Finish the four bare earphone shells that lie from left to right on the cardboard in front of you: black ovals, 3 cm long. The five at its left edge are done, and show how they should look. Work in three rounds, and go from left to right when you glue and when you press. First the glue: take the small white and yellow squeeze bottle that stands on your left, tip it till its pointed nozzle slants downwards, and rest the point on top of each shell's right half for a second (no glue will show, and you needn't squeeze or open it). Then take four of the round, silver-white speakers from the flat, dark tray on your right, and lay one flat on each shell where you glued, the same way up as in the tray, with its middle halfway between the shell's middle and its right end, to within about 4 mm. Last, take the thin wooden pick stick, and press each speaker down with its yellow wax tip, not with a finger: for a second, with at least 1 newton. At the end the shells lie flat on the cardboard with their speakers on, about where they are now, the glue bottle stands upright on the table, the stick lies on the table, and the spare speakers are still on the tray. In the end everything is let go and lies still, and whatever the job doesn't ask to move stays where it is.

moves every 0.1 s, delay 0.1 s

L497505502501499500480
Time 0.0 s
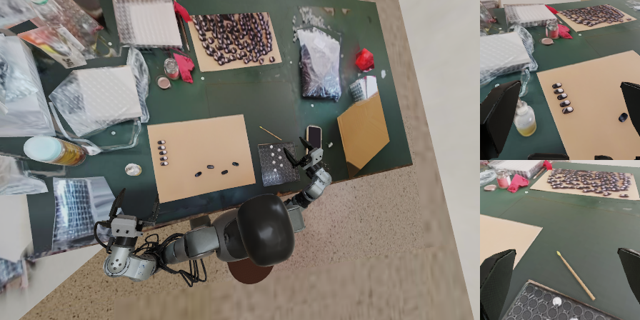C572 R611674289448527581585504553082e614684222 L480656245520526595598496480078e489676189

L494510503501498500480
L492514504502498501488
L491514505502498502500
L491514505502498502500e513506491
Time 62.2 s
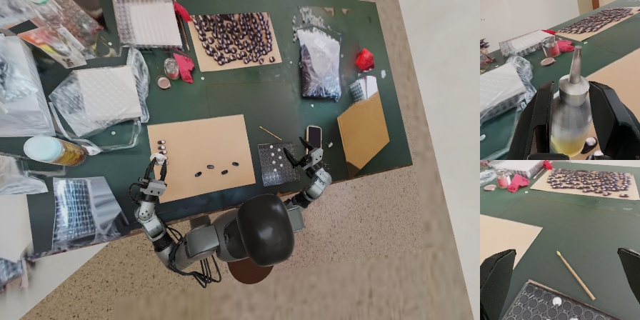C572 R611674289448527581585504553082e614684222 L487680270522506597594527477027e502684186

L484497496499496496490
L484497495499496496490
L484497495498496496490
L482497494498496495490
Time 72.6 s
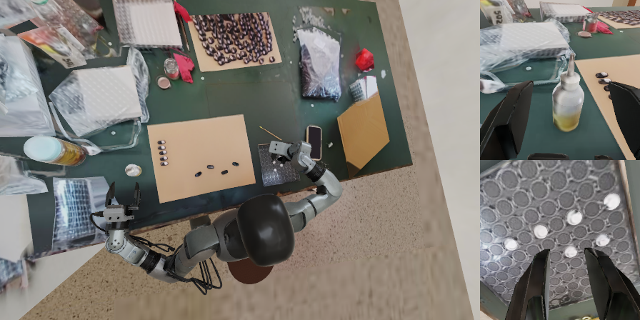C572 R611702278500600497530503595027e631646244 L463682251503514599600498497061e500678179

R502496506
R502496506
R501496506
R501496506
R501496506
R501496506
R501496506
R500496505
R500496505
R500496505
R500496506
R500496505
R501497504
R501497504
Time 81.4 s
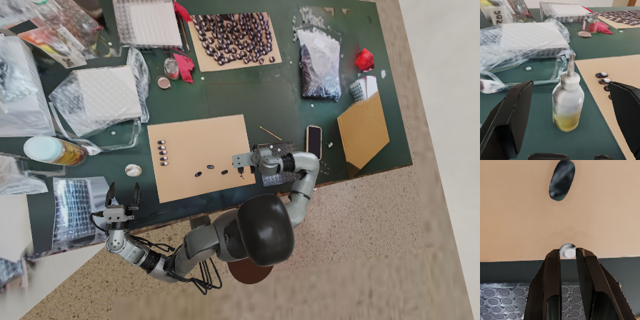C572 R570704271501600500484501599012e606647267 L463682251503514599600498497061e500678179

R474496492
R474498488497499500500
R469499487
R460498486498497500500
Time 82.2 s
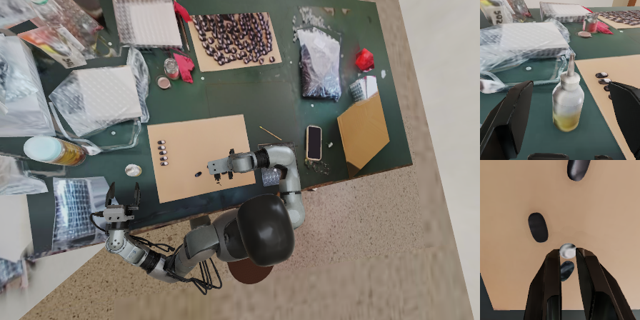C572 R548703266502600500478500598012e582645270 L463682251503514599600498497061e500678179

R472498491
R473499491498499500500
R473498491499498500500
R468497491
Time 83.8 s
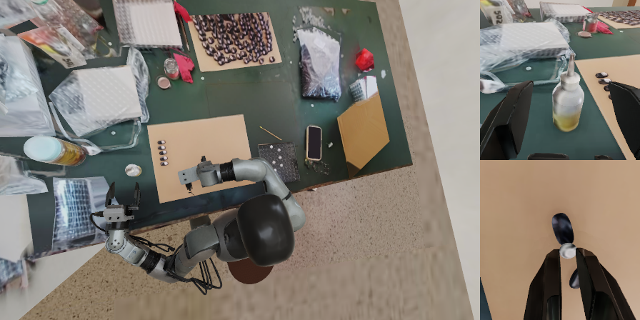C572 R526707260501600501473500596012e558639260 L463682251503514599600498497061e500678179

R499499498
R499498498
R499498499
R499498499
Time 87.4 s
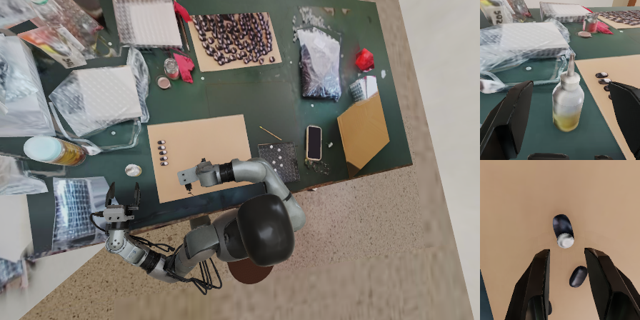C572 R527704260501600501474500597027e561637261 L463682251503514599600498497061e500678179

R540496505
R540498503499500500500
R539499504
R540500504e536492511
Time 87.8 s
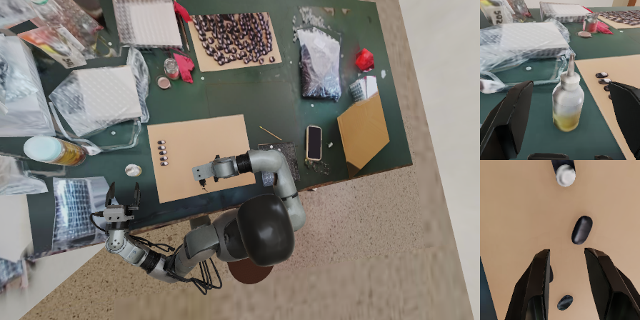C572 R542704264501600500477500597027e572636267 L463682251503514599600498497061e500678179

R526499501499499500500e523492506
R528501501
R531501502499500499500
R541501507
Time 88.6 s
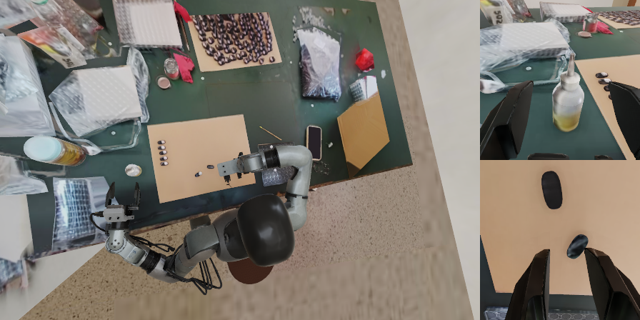C572 R566703268501600499481501598027e595632269 L463682251503514599600498497061e500678179

R527502504
R527502505
R531502505500498500500
R540502509501500500500
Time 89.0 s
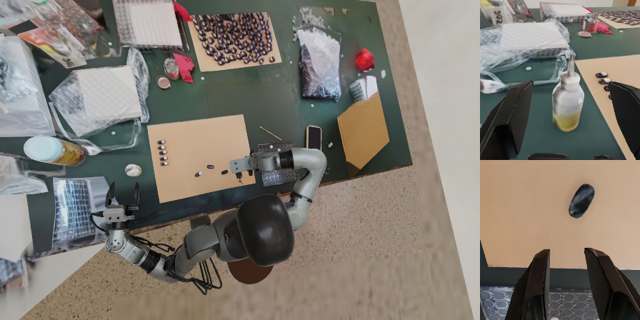C572 R578703270501600499483501598027e607630266 L463682251503514599600498497061e500678179

R527502503
R527503504
R531502504499499499500
R541502509
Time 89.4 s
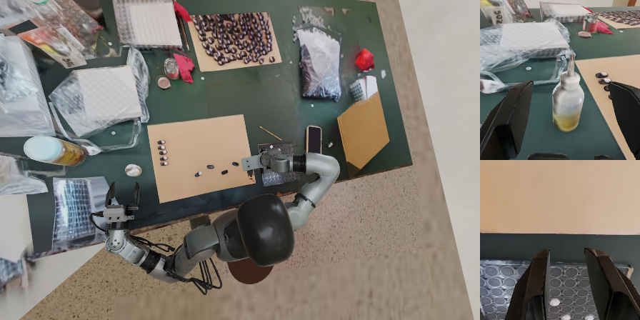C572 R589703272501600499484501599027e616629259 L463682251503514599600498497061e500678179

R528502505
R528502505
R532502506500499499500
R542501509
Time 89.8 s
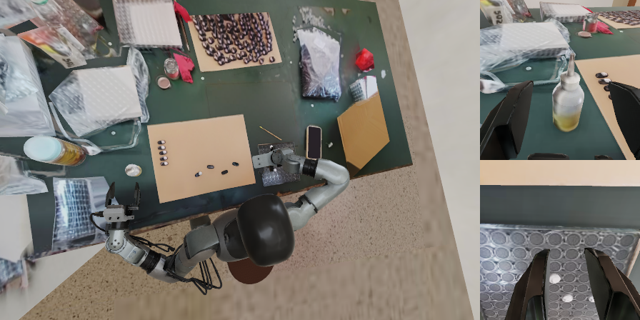C572 R598703274501600499485501599027e622628253 L463682251503514599600498497061e500678179

R529502505
R529503504
R529504504499499499500
R533503506
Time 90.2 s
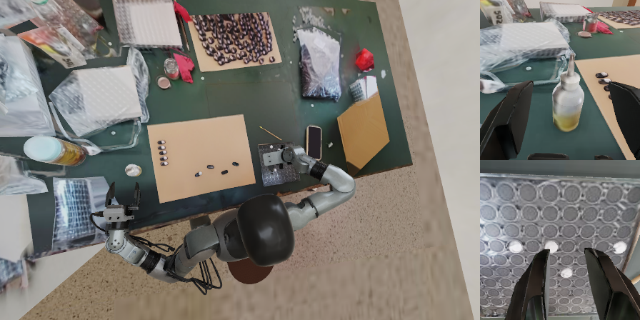C572 R610703276500600500485500599027e627628246 L463682251503514599600498497061e500678179

R527503504
R520502502
R514507500
R509511500
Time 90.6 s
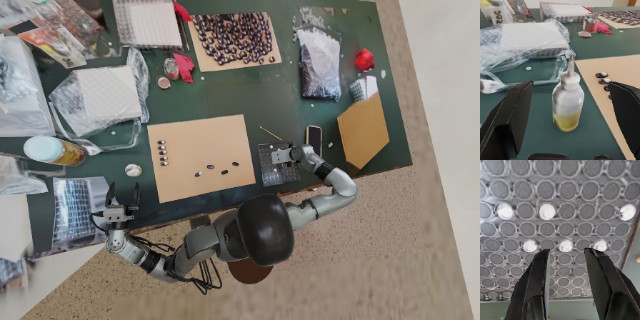C572 R616705278501600500485500599027e628628245 L463682251503514599600498497061e500678179

R508512500
R506510500
R506509499
R505510498499501500500
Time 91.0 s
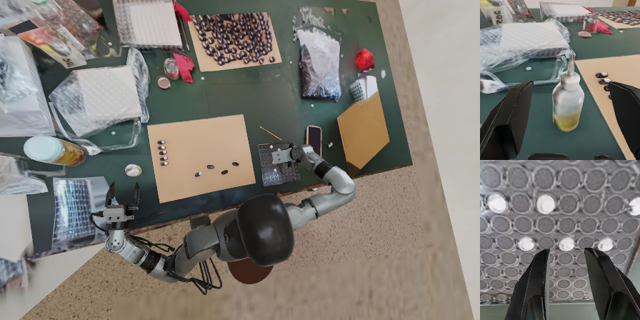C572 R617707278501600500484500599027e628629246 L463682251503514599600498497061e500678179

R504507498
R502507499
R501506499
R501505499
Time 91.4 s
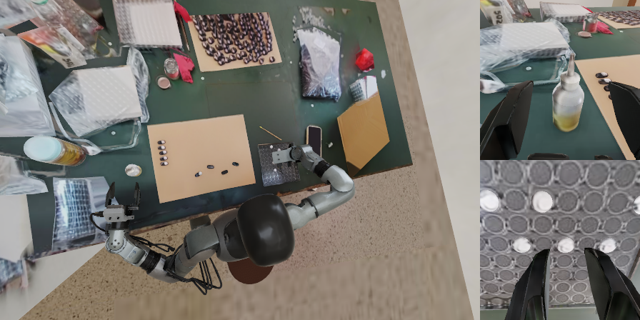C572 R618709279501600501484500599027e628630247 L463682251503514599600498497061e500678179

R502503498
R501503497
R501503497
R502502497
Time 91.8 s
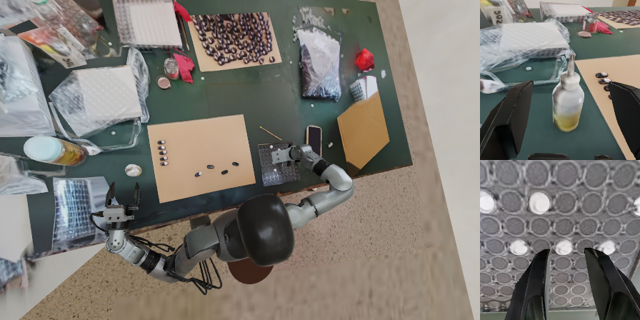C572 R617710279501600501484499599027e627630247 L463682251503514599600498497061e500678179

R502502497
R502502496
R502502496
R502502496
R502502497
R502502497
R502502497
R502502497
R502502497
R502501497
R501501498
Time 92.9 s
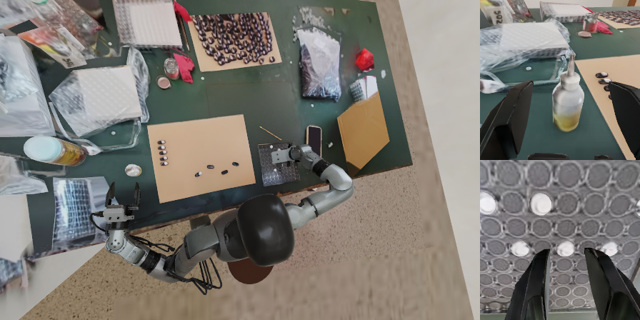C572 R618710278501600500485500599027e627630248 L463682251503514599600498497061e500678179

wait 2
R499500499
R497500499
R497500499
R498500500
hold
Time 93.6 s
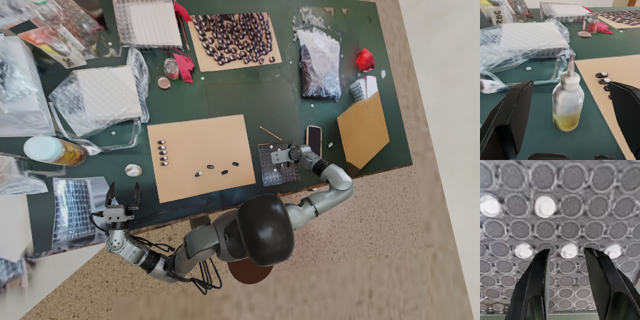C572 R617710278501600499485501599027e627630248 L463682251503514599600498497061e500678179

hold
R499500501500500500481
R499500501500500500481
R499499501500500500490
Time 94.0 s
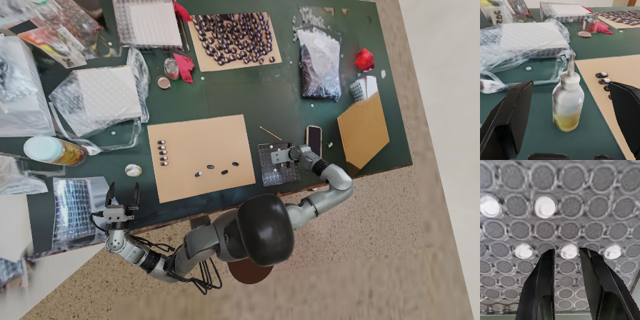C572 R617710278501600499485501599011e627630248 L463682251503514599600498497061e500678179

hold
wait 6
R499490500
R499480500
R485480497
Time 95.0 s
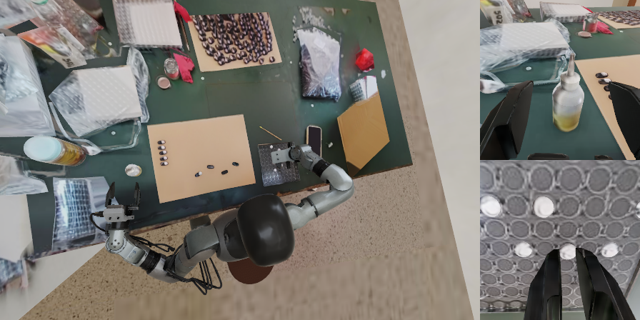C572 R617707278500600499486501599011e627629247 L463682251503514599600498497061e500678179

R471487494500497499500
R466493492499497499500
R463496492
R462498493500499500500
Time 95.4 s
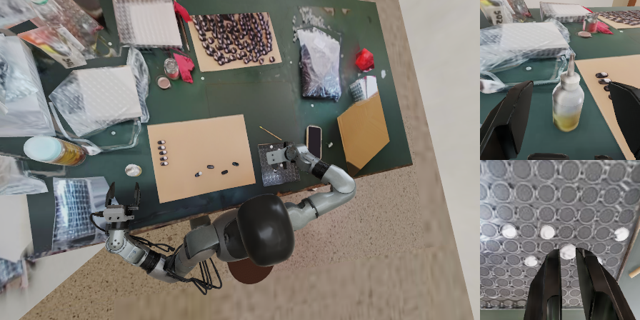C572 R607703277502600499484501599011e626628249 L463682251503514599600498497061e500678179

R459499492
R472499494
R472499495501500500500
R468499495501499500500
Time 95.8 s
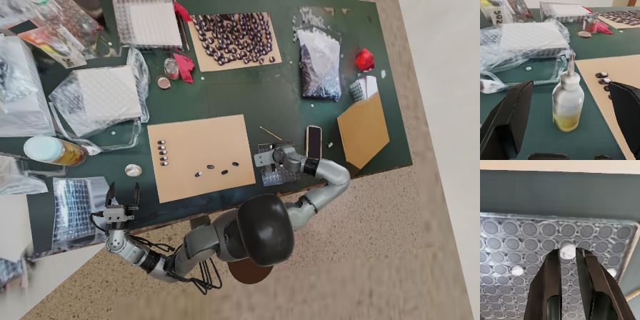C572 R593703274502600499482501598011e618628257 L463682251503514599600498497061e500678179

R459499493
R472498495
R472498496500500500500
R468498496
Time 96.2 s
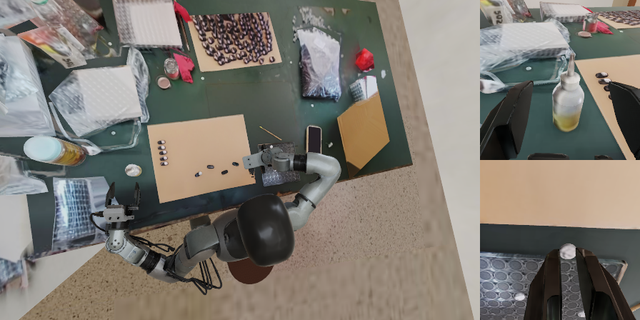C572 R584703273502600499480501598011e611629263 L463682251503514599600498497061e500678179

R459499494500498501500
R473498496
R472498496
R467498496
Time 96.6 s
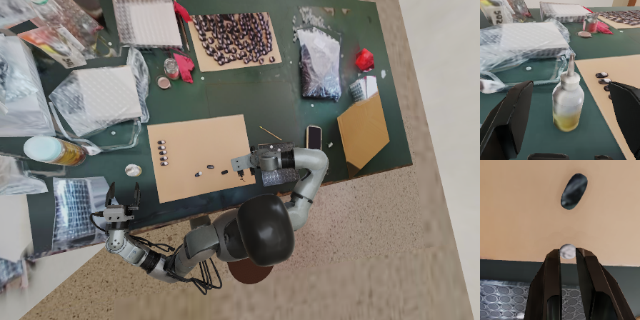C572 R570703270502600499477502597011e600631268 L463682251503514599600498497061e500678179

R458499494500499501500
R472498498
R471497499
R467497498502500500500
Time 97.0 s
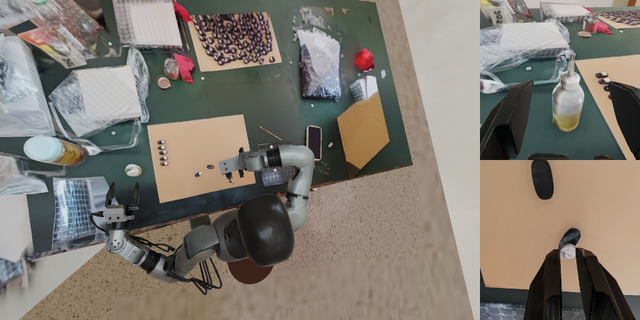C572 R561703269502600498477502597011e590633270 L463682251503514599600498497061e500678179

R457497495
R471497499
R473498500501501501500
R474499500
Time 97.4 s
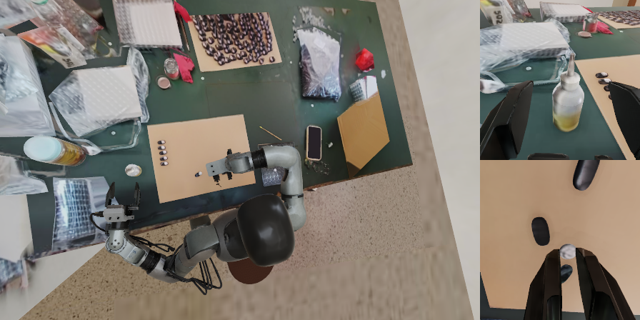C572 R549703267503600499475502597011e579634269 L463682251503514599600498497061e500678179

R470500497501499502500
R475499500
R479499501501499502500
R486498503
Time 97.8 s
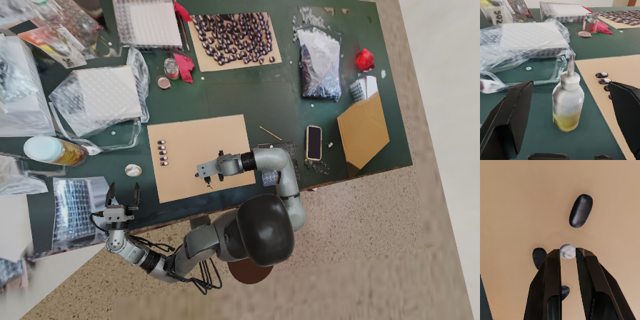C572 R541704264503600497474503597011e573636268 L463682251503514599600498497061e500678179

R491502505
R496506504
R496508503
R497508504
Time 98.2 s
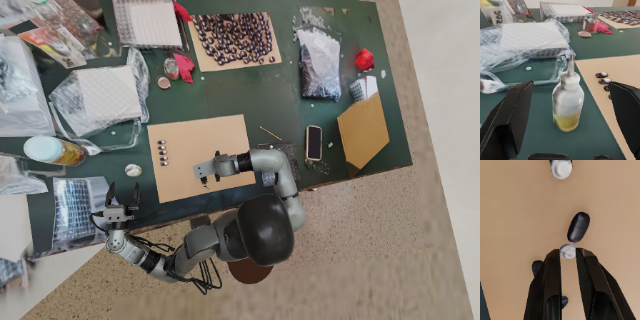C572 R539706264502600497474503596011e570637267 L463682251503514599600498497061e500678179

R496507505
R497508504
R497506504
R498503504
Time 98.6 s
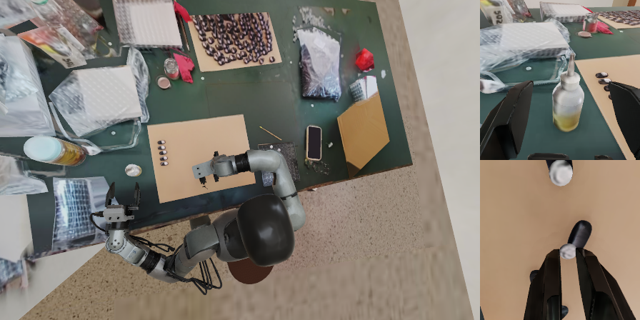C572 R538708264502600497474503597011e570638267 L463682251503514599600498497061e500678179

R498501505
R499500504
R499500504
R499500503
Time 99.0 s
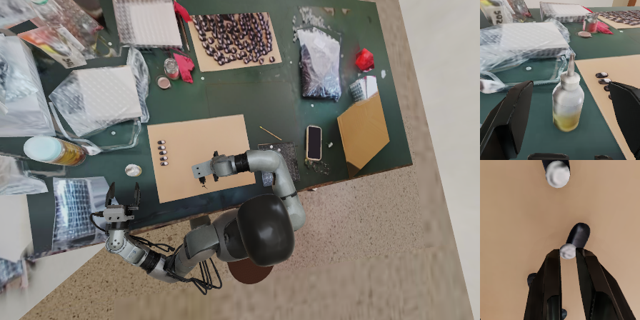C572 R538709265502600498474503597012e569639267 L463682251503514599600498497061e500678179

R499500503
R499500503
R499500503
R499500503
R499500503
R499500503
R499499502
R500500502
R500499502
hold
R499499502
R499499502
R499499502
R499499502
R499499502
R499499502
R499499502
hold
R499499502
R499499502
R499500503
R499500503
R499500503
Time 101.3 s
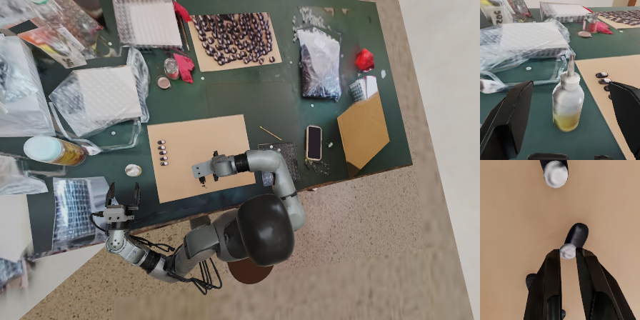C572 R538709265501600498474502597011e569639267 L463682251503514599600498497061e500678179

R499500503
R499499503
R499499502
hold
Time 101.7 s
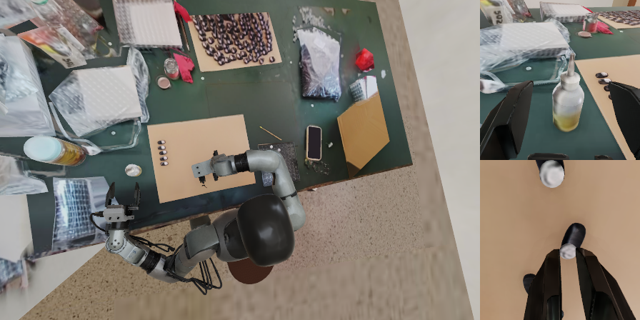C572 R538709266501600499474502596012e569639267 L463682251503514599600498497061e500678179

hold
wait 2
R499500501501500500516
R500500501500500500516
R500500501500500500511
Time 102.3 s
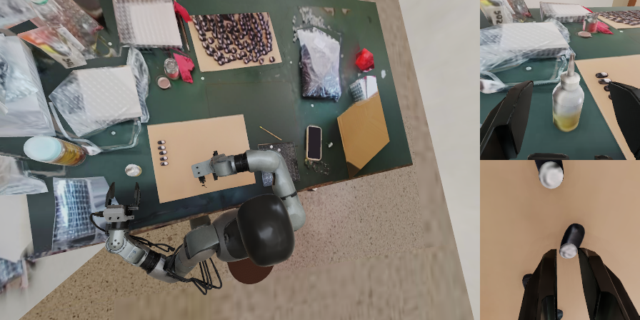C572 R537709266501600499474501596025e569639267 L463682251503514599600498497061e500678179

hold
hold
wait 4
R502490500
R504480500
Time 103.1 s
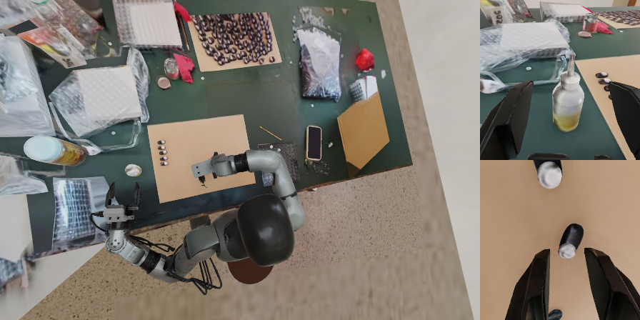C572 R538707267501600501474500597027e571637267 L463682251503514599600498497061e500678179

R518483499499501500500
R531491496
R540498497498501499500
R540499495498500499500
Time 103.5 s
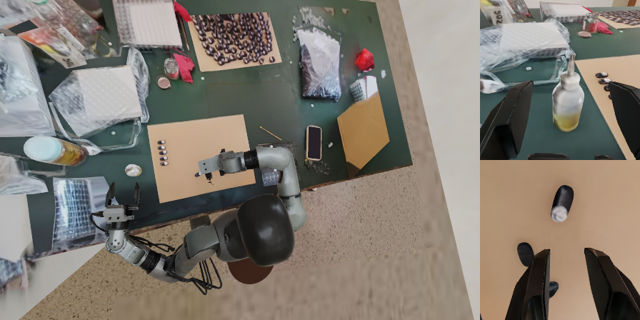C572 R547703269501600501476499597027e579634269 L463682251503514599600498497061e500678179

R540500495498500500500
R541501496498501500500
R528502495
R528502496
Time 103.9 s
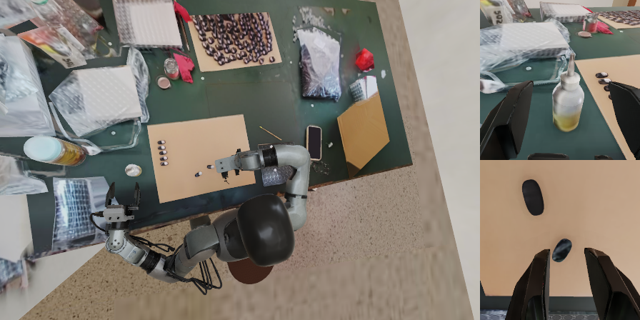C572 R561703269501600500479501598027e592633270 L463682251503514599600498497061e500678179

R532502499499499500500
R542502500
R527503497499499499500
R528503498
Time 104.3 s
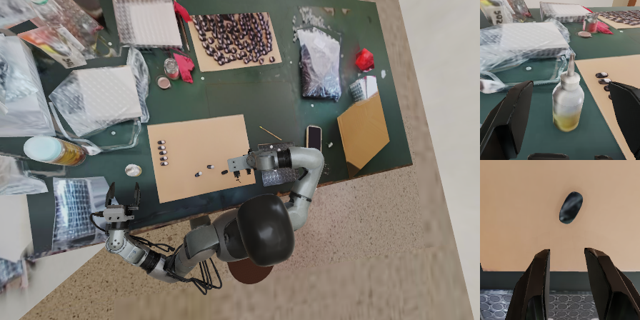C572 R572703270501600501481500598027e604631267 L463682251503514599600498497061e500678179

R532503498499500499500
R542502500
R527503497
R528504497498499500500
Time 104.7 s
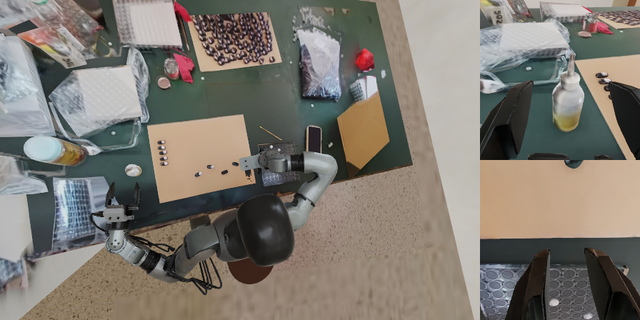C572 R584703271502600501484499599027e614629261 L463682251503514599600498497061e500678179

R531503498
R541503500
R527503498498498499500
R527504498
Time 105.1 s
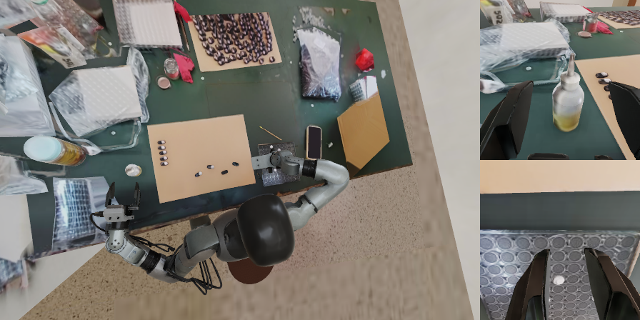C572 R596703271501600501485500599027e622628253 L463682251503514599600498497061e500678179

R528504499499499499500
R533504500
R526504498498500500500
R518504498
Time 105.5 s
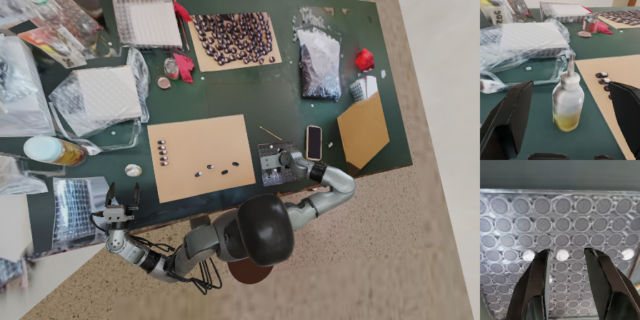C572 R606703272501600501486499599027e627628247 L463682251503514599600498497061e500678179

R511508498
R507512497
R506513497
R505512497
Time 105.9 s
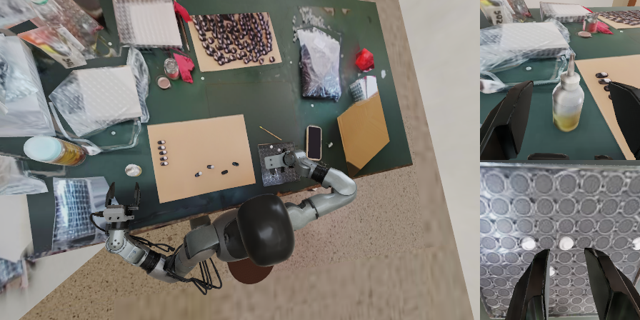C572 R608706272501600500485500599027e628628246 L463682251503514599600498497061e500678179

R504510497
R504510497
R503508497
R502508498
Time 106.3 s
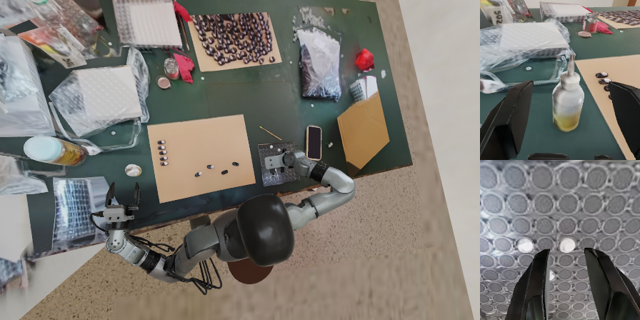C572 R609708272501600500485500599027e627629247 L463682251503514599600498497061e500678179

R500507498
R500506497
R500504496
R500503495
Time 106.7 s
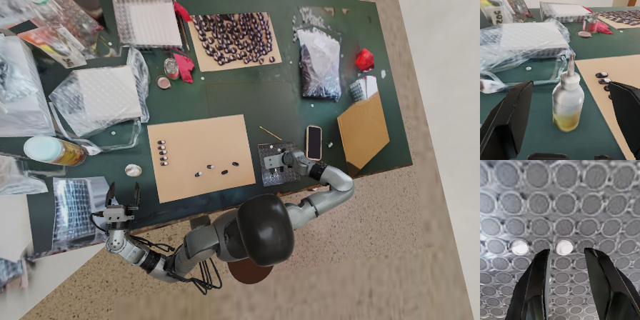C572 R609709273501600501484500599027e627630248 L463682251503514599600498497061e500678179

R500503495
R500503495
R500503495
R500503495
R500503495
R500502496
R500502497
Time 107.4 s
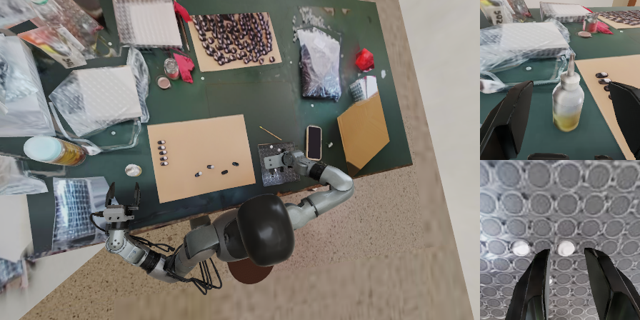C572 R609710272501600500484501599027e627630248 L463682251503514599600498497061e500678179

R500501498
hold
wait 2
R500500499500500500481
R500500499500500500481
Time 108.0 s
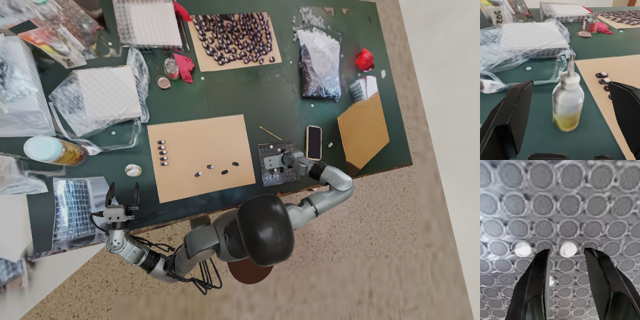C572 R609710272501600499484501599015e627630248 L463682251503514599600498497061e500678179

R500500499500500500490
hold
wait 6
R500490500
R500480500
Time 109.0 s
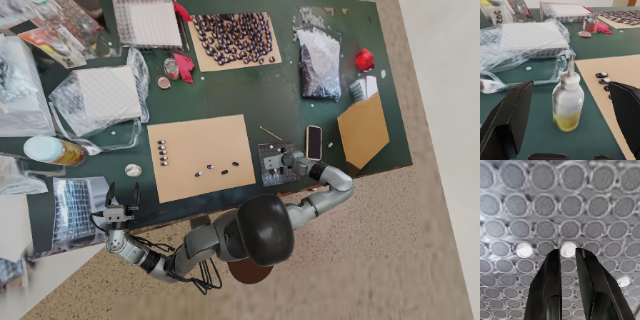C572 R609709272501600499485501599011e627629247 L463682251503514599600498497061e500678179

R485480498
R470486496500497499500
R464491494500497499500
R463494492500498500500
